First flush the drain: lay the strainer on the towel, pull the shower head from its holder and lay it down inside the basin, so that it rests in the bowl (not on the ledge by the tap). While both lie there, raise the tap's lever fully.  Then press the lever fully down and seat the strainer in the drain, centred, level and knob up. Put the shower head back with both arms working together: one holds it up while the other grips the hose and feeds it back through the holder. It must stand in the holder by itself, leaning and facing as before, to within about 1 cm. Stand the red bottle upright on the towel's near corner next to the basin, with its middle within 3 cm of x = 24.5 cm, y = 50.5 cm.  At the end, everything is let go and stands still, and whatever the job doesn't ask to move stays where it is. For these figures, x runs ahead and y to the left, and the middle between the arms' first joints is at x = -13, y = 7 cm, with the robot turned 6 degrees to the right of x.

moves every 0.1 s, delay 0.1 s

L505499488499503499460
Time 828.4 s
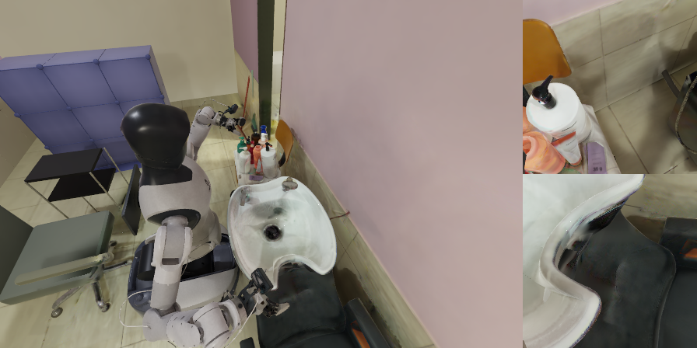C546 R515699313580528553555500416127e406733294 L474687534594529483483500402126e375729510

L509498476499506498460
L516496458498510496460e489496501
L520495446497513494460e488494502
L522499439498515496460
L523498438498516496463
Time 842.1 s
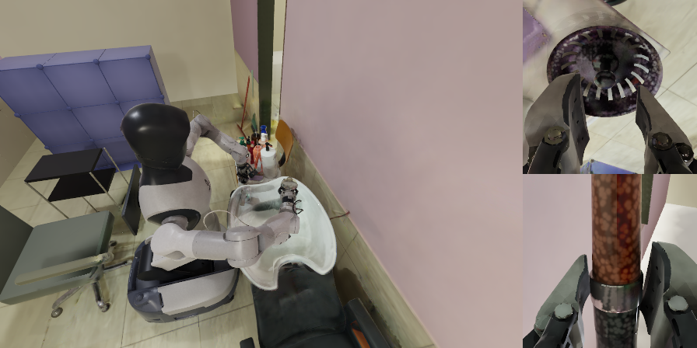C546 R530703443511496599401496510035e481660333 L462797534503600499438501422032e401682537

R499488495 L503481496
R499485494 L503492498
R500476491
R502470486e487477495
R508456477501504507490e479468488
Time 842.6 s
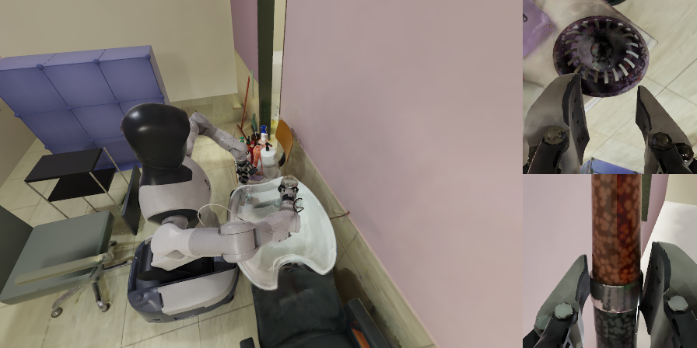C546 R530694440510497599401496510035e476651332 L462793533503600499438501422032e398679537

R513448471499506513490
R517441465499508516490
R520440462500510518490
R521454459500513523490e468479471
R522467455499515528490e471488467
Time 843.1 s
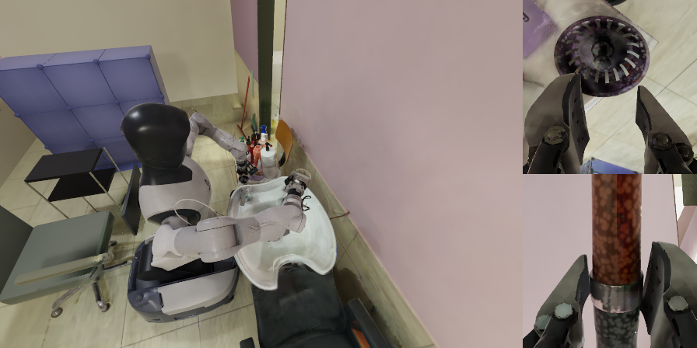C546 R539670424527506596411464527035e464637324 L462793533503600499438501422032e398679537

R520488456499515531490
R519500459500515530490
R519516459499515531490
R519520460499515531490
R520521461499516531490
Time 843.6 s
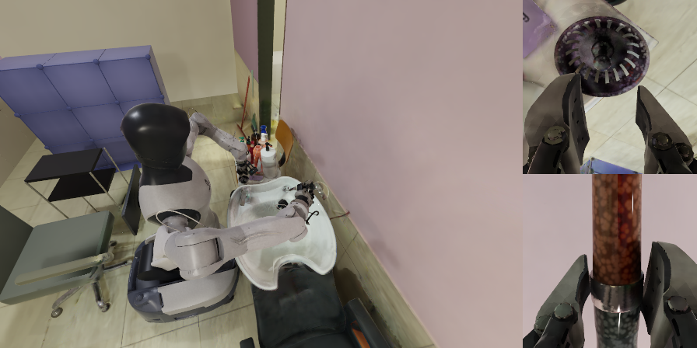C546 R550673404542530586456424548035e456635315 L462793533503600499438501422032e398679537

R520520461499516531490
R518523463500516531490
R518526465499516531490e511508502
R511536476498515531490
R506540486499516531490
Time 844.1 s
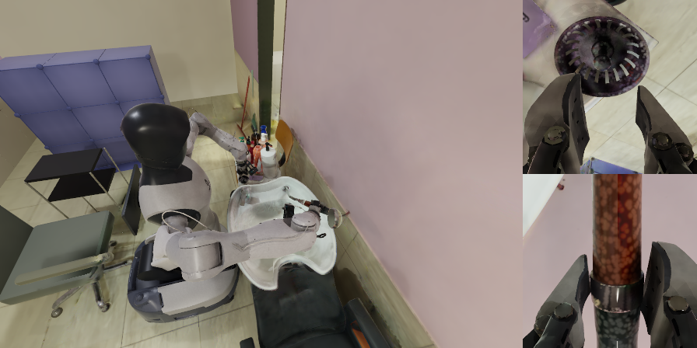C546 R560688386541557572520418554035e459637316 L462793533503600499438501422032e398679537

R494552502499514530490
R487559511499513528490
R481564518498512528490
R479564522498512527490
R479563523498511526490
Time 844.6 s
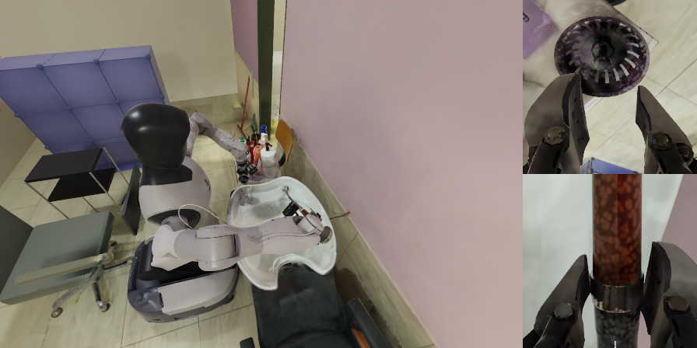C546 R554717390523575562570443542035e468643324 L462793533503600499438501422032e398679537

R479563521499511526490e525526518
R478562522499510523490e523528516
R476562523499509520490
R473560525499507518490
R472560523499506516490
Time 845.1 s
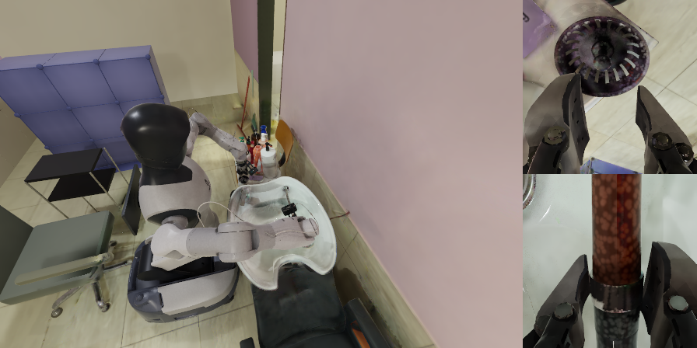C546 R543748401503581558593476527035e478654333 L462793533503600499438501422032e398679537

R478551518499504511490
R484543513499502507490
R493530508
R495525504
R498514501
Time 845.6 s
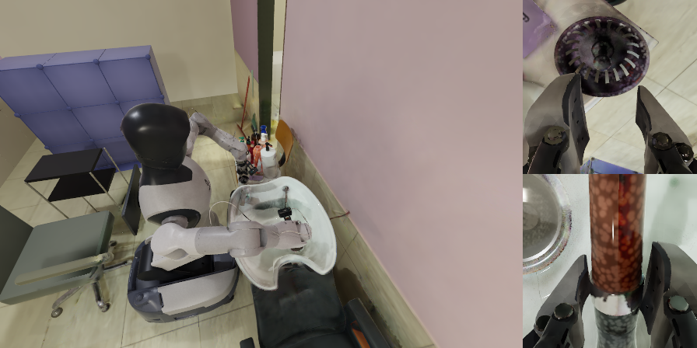C546 R537765408497581559596486523035e483663339 L462793533503600499438501422032e398679537

R497511497
R498506496
R499504496
R499504496
R499504496
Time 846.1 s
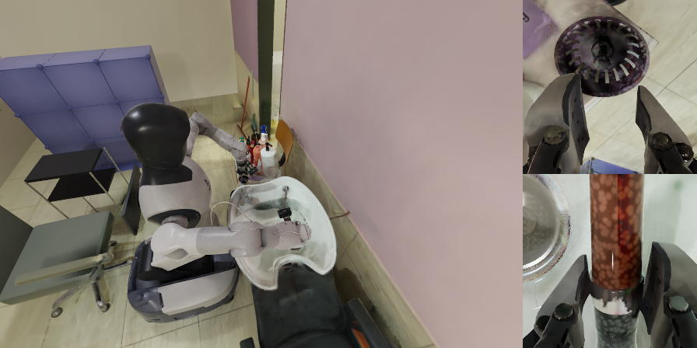C546 R537767408497581558596487524035e484665340 L462793533503600499438501422032e398679537

R499503497
R499502498
R500501499
hold
hold
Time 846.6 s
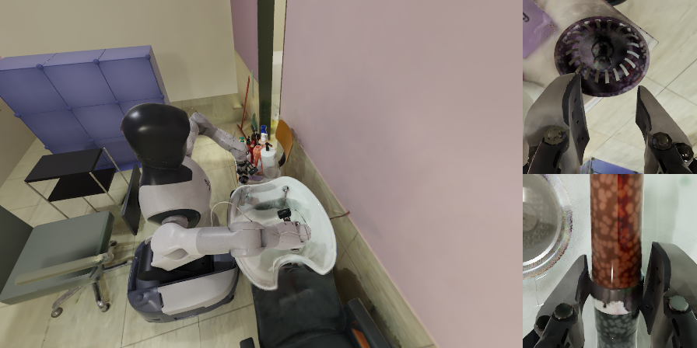C546 R536768407496582558596487524035e484665340 L462793533503600499438501422032e398679537

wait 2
R500500500501500500518
R500500500501500500518
R501499500500501500516
R501498502
R500498502
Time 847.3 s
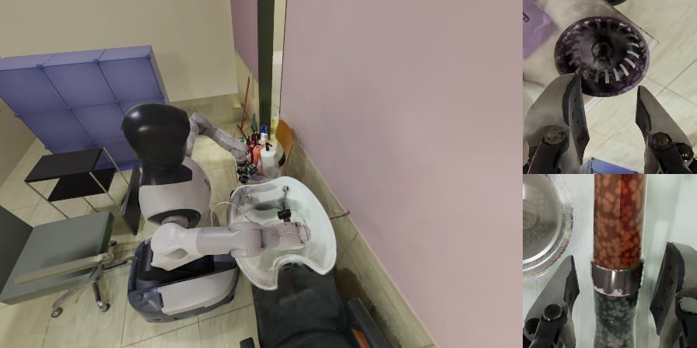C546 R537768407497582557596487523051e484665339 L462793533503600499438501422032e398679537

R499499502
hold
R500488494
R500478486
R495460478501503501500
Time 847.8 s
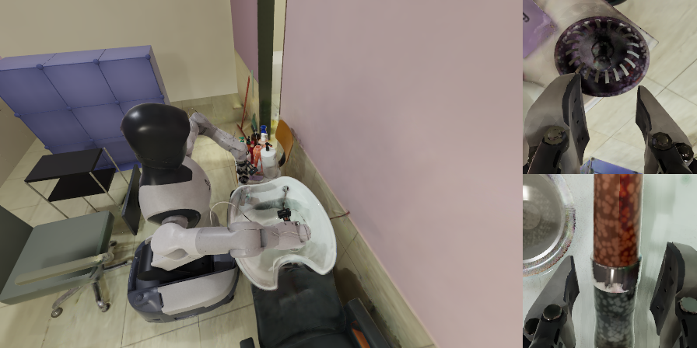C546 R536764405496582558596487524051e481660337 L462793533503600499438501422032e398679537

R488448477502506503500
R480439481502509504500
R475439484502511505500
R470440487502511505500
R468441488501510505500e457464473
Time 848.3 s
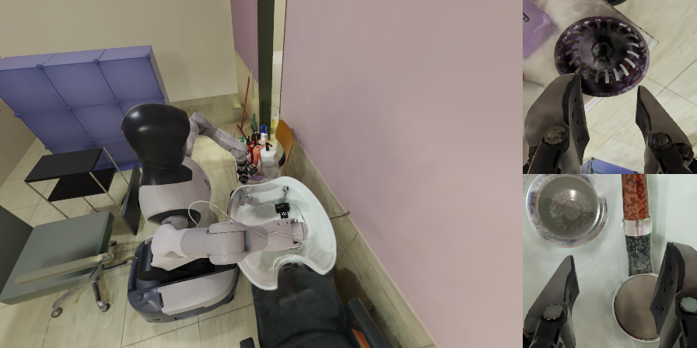C546 R526736396499579561600495507051e467642325 L462793533503600499438501422032e398679537

R462445493501508504500e453467475
R458446499501507503500
R453452503500506501500
R450458505498504500500e445475489
R445463509497503500500e446481489
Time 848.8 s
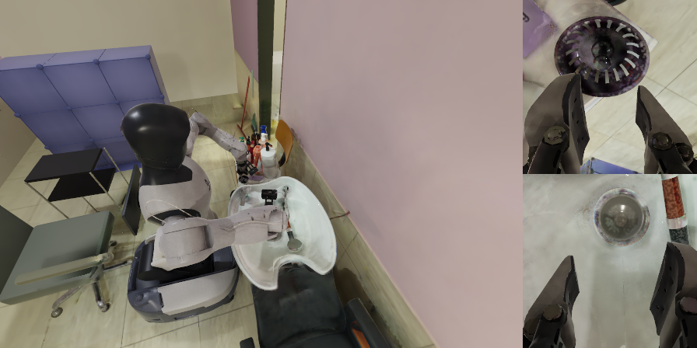C546 R505712396503579561600501494051e443626318 L462793533503600499438501422032e398679537

R444463514499503499500
R443475518499502499500
R443487521497502499500
R456497518497501499500e469495503
R469502513498501498500e483499499
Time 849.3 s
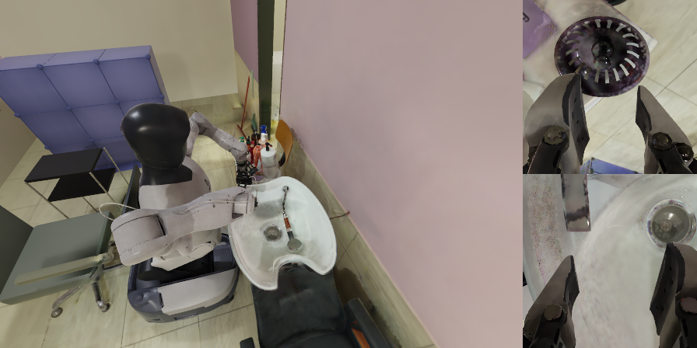C546 R479701405507580559599501488051e421619318 L462793533503600499438501422032e398679537

R483502508
R493501502
hold
hold
R500509504500500500493
R500518509500500500493
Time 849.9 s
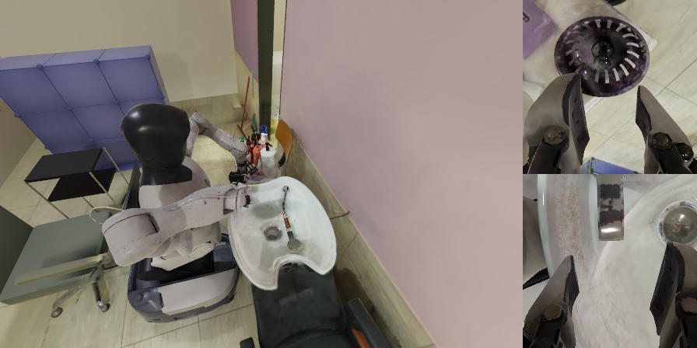C546 R475702408508580560599500487050e419619319 L462793533503600499438501422032e398679537

R498527511499499501495
R498531512
R498528511
R497525509
R498514505e514501505
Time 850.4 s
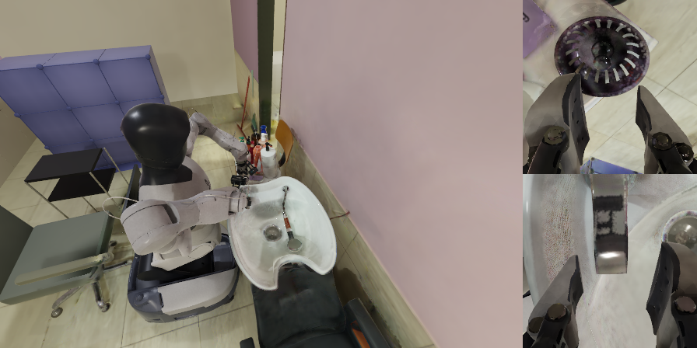C546 R476714414508580560599500487046e427617324 L462793533503600499438501422032e398679537

R497507501e507502500
hold
hold
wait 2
R500500500500500500493
R500500500500500500493
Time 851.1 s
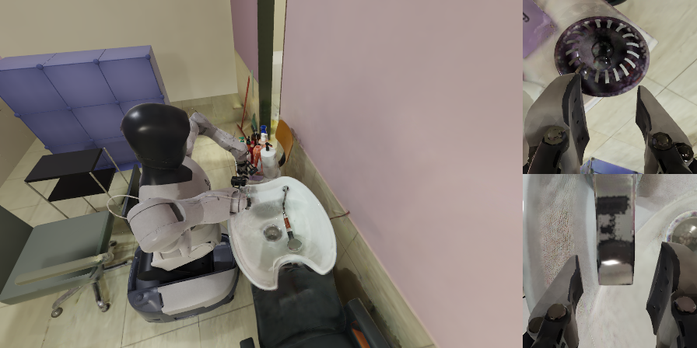C546 R475716414507580559599500488043e430618325 L462793533503600499438501422032e398679537

R500500500500500500486
R500500500500500500486
R500500500500500500486
R500500500500500500486
R500500500500500500486
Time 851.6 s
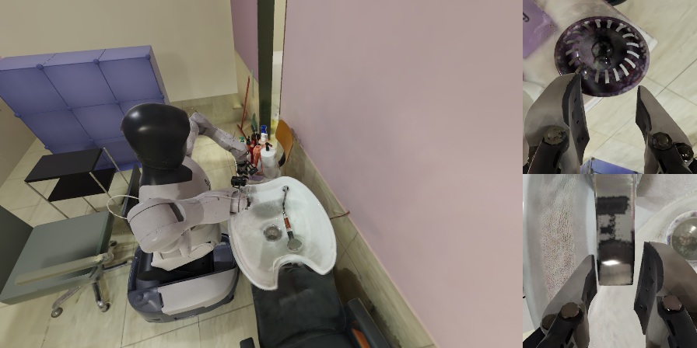C546 R475716414507580559599500488023e430618325 L462793533503600499438501422032e398679537

R500500500500500500486
R500500500500500500493
R500500500500500500493
R500498500497500500493
R500496500494500501490
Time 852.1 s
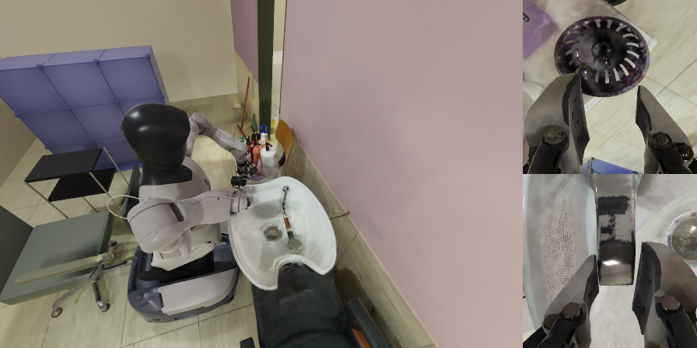C546 R475715414507581559599501487023e429617327 L462793533503600499438501422032e398679537

R501493501489500501490
R501491502486500501490
R502489503484499501490
R502489504483499501490
R503489505482499501490
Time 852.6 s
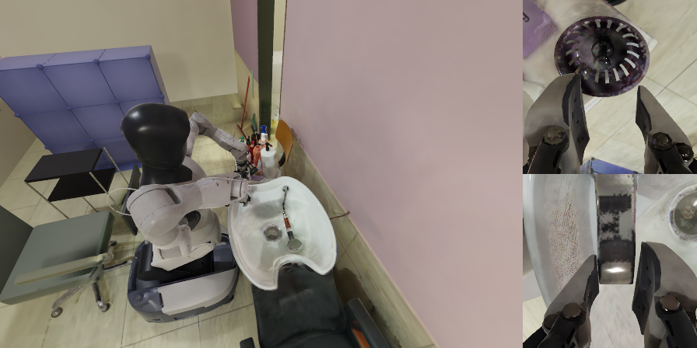C546 R475711415503592538599502487023e428615337 L462793533503600499438501422032e398679537

R503489505482499501490
R503490506484499501490e507500528
R503492506486499500490e508502525
R502495504491499500490
R502497503496499500490
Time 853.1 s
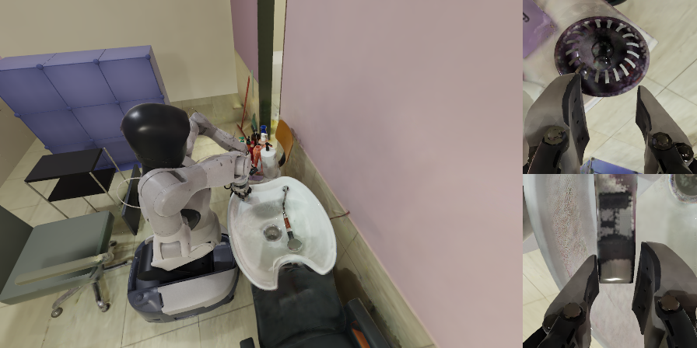C546 R475707416500599513599501487023e429614349 L462793533503600499438501422032e398679537

R502498502502500499490
R501499502505500499490
R501499502504500499490
hold
hold
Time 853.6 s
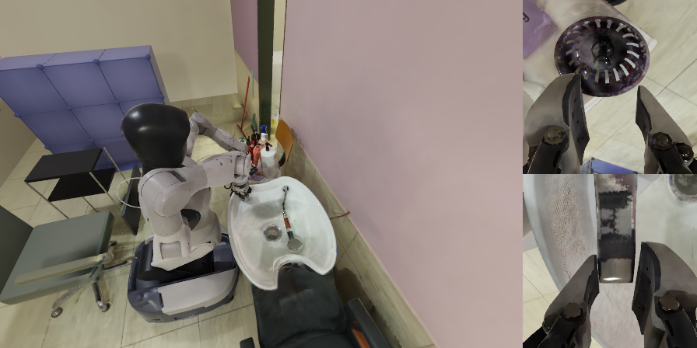C546 R475707416501599516599501488023e429614348 L462793533503600499438501422032e398679537

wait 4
R500502500505501499507
R500504498509501499500
R499507496511501499500
R498509494511500499500
R497511494512500499500
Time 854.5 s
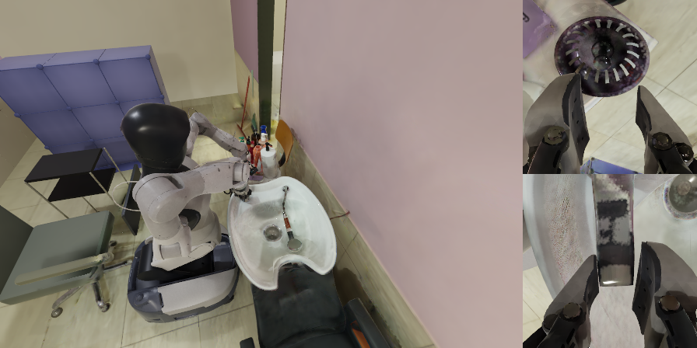C546 R476709416504595531599499488024e428614341 L462793533503600499438501422032e398679537

R497512493513501500500
R496512494513501500500
R496511495512501500500
R496510495510501500500
R496510496509500500500e510508477
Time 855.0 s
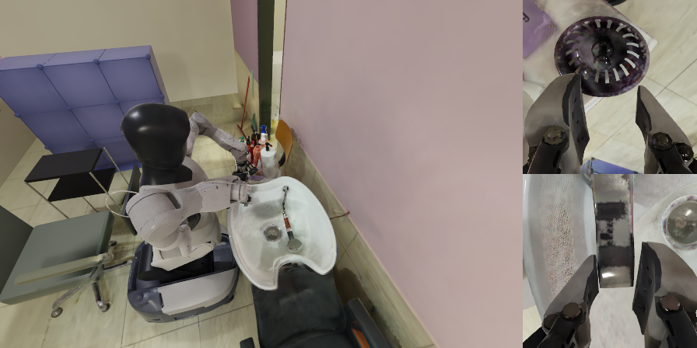C546 R476713415507585551599499487024e428616330 L462793533503600499438501422032e399680537

R496509496508500501500e510508480 L501509502
R496509497507500501500 L501517505
R496509497506500501500 L500525506
R496508497505500501500 L499528506
R496507497503500501500 L498525503
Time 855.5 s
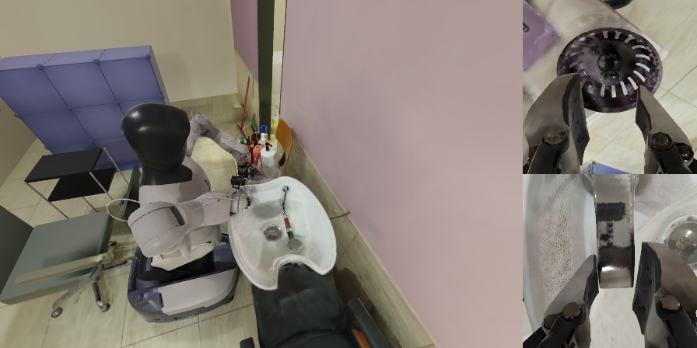C546 R475715414508578562599499488024e431619323 L463801535504600499438501422032e402682536

R496506498502500501500 L498520502
R496505498 L499511501
R496505497 L499504501
R496505497
R496505497
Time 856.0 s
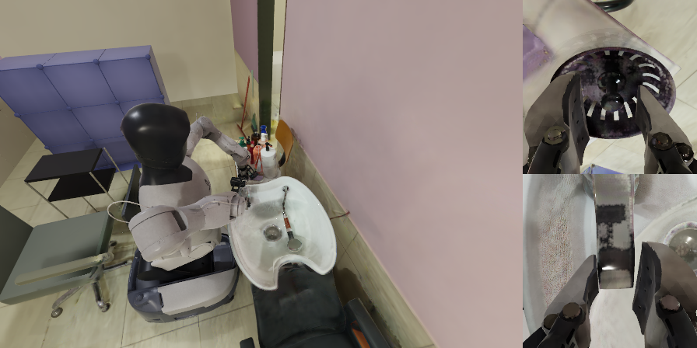C546 R475715414509576565599499487024e432620321 L463806535503600499438501422032e405685536

R496505497
R496505497
R496505497
R496505497
R496505497
R496505497
R496505497
R496505497
R496505497
R496505497498500502525 L500500500500500500468
R496505497498500502525 L500500500500500500468
R499503499499500501518 L500500500500500500480
L500500500500500500487
L500500500500500500487
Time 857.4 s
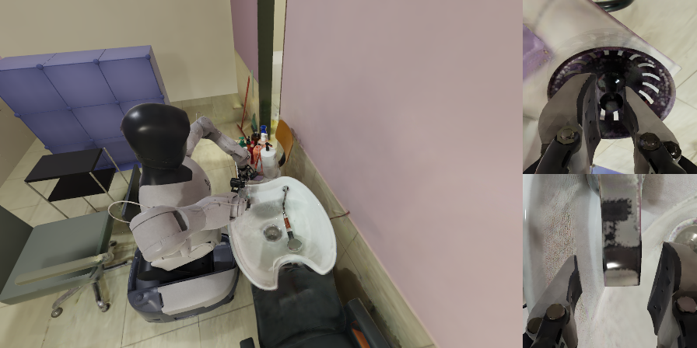C546 R474717414507577564599501487048e432620321 L463806535503600499438501422014e404684536

L500500500500500500487
hold
L500487496499500499490
L499474493
R499489495 L501453488498500498490
R498477490 L502440483498500497490
R513467478502501499500 L503432481498500496490
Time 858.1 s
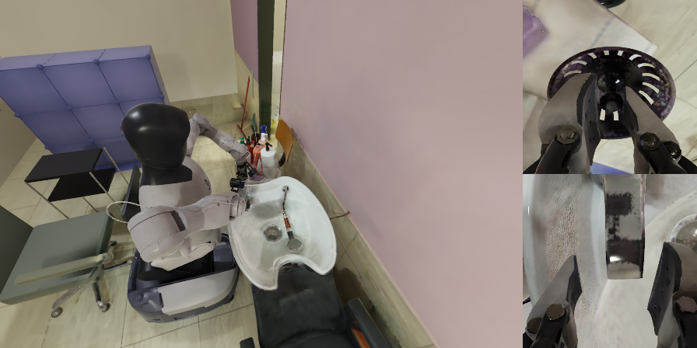C546 R473713412506578563599502488048e430621317 L461790532504600497438501421014e396679537

R526464467504502498500 L503431480497501496490
R539470460505504498500e492523458 L506432478497501495490
R545477458505504499500e502526462 L508433477498501495490
R548482458505503499500 L512435473497502495490
R549484458505503499500 L516436470497502494490
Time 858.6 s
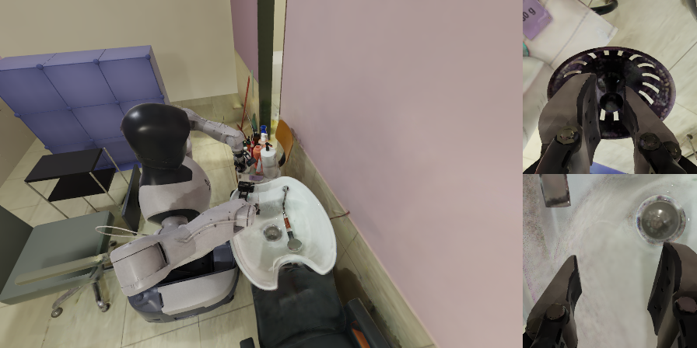C546 R491701392510575566599500486048e426630302 L462758520509599492438499421014e383672537

R551491460506503498500 L521440467497503493490
R554497462506503497500e524533474 L524443464497503493490
R556504467505501496500e531538475 L526445462497503494490
R557508471505500494500 L527446461497503494490
R555512475506500494500 L527446461497503494490
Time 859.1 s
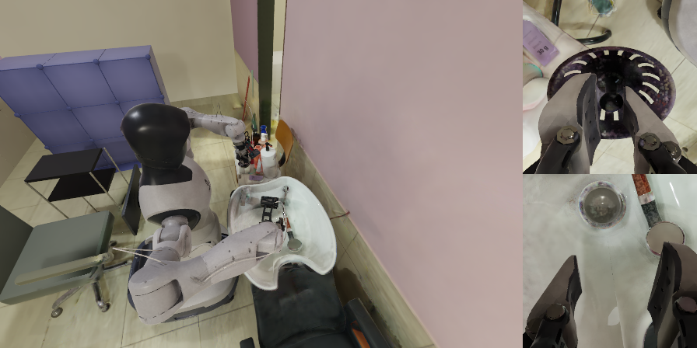C546 R517700374516569570599493485048e436643293 L473731502517597485436499423014e388670537

R554515477506500494500 L526446461497503494490
R541513482504500496500 L526448459497504494490e538502499
R529510487503500498500 L526450457497504494490e543502497
R515504495e510514497 L525458449496505495490
R506501498e504511496 L524464446497506496490
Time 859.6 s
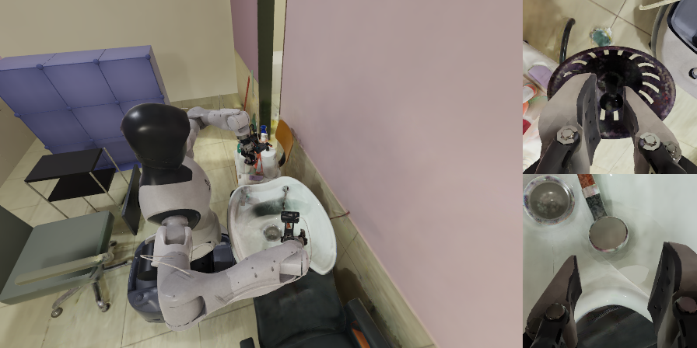C546 R535706366520565574598487485048e447652291 L486707480524595478432500427014e407669535

L522473441499507498490
L521480439500508499490
L518488435500509500490
L517493435501509500490e549481467
L517498434501509500490e546479462
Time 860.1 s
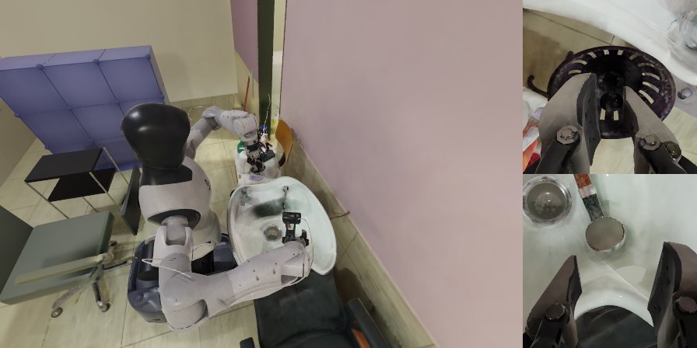C546 R535705366520564574598487485048e448654291 L496698448522594473422501437014e433662523

L517499435502509501490
L515511438504509502490
L515521440505510503490
L512538449508510505490
L511550458510510505490e528499447
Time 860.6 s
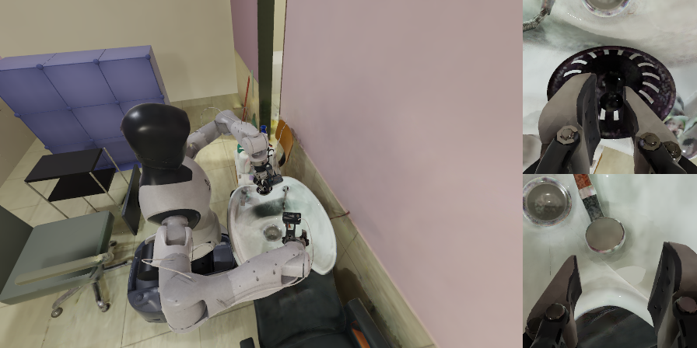C546 R535705366520564574598487485048e448654290 L503706417514596478413502451014e453658500

L508559468511510506490e522502450
L508561476512509506490
L508565484509509504490
L507568490507510503490
L507569499505511503490
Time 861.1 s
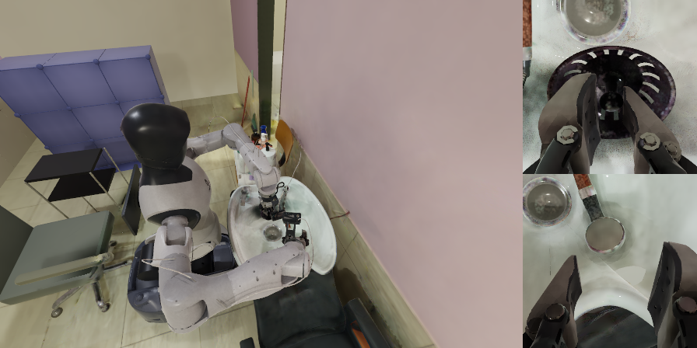C546 R535705366520564574598487485048e448654290 L508737406505600492405502469014e463665478

L507569502503511502490e505526482
L509567507502510502490e503527485
Re500505497 L511565510503510501490
Re500505497 L509550509502507501490
L505536506502504501490
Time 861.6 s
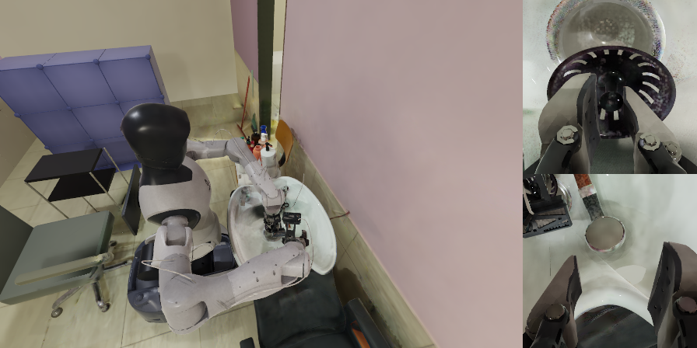C546 R535705366520564575598487485048e448655290 L512769407502600496401501487014e465678470

L504517503
L501505501
hold
hold
hold
